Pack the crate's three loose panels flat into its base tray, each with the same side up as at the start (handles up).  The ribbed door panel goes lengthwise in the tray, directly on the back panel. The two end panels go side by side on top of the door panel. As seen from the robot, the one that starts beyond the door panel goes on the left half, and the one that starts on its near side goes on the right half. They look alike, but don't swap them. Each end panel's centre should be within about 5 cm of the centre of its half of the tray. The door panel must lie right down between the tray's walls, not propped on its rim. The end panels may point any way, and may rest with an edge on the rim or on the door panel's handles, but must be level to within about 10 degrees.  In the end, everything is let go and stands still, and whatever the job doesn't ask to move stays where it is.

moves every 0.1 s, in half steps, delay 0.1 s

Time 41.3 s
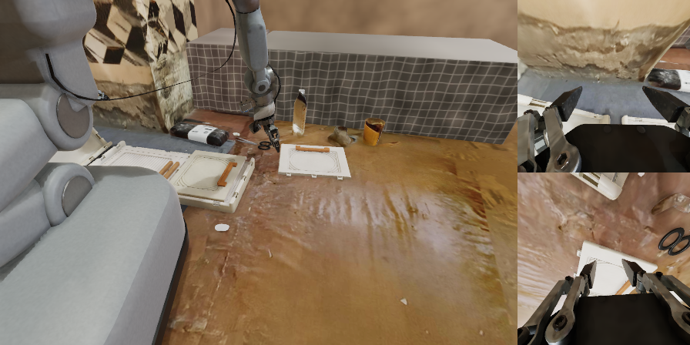C535 R521646501527596503472505596049e489491469 L328608546512557581599502484102e302567396

R516544503500500500540
R519554499499500498536
R520550501499500498518
R514530503500500500507
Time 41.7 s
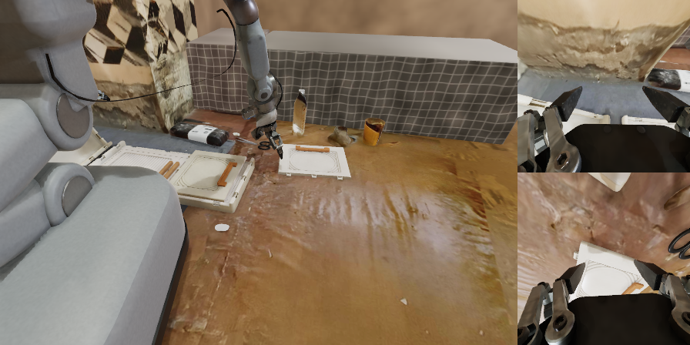C535 R524656501528596502471506596094e487498469 L328608546512557581599502484102e302567396

R514524503
R510526505
R506528500
R507522502
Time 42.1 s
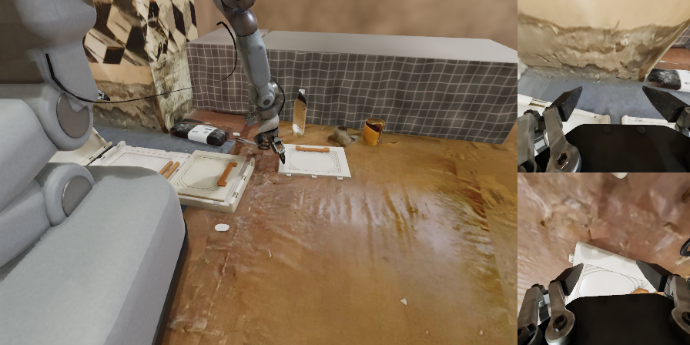C535 R526661501528596502471506596095e485505469 L328608546512557581599502484102e302567396

R506514504
R503512503
R501512502
R500514500
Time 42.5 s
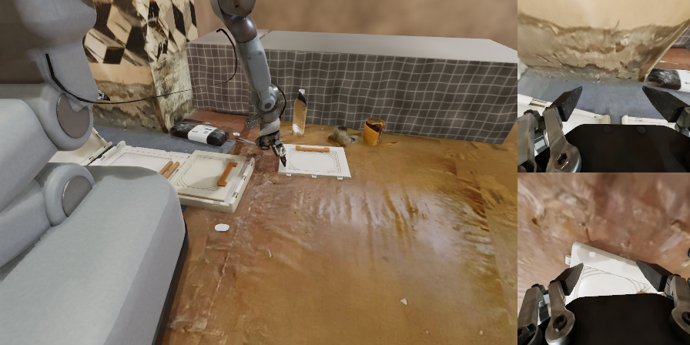C535 R527663502528596502471506596095e484509468 L328608546512557581599502484102e302567396

R501516502
R501514502
R500508500e505508492
Re508502493
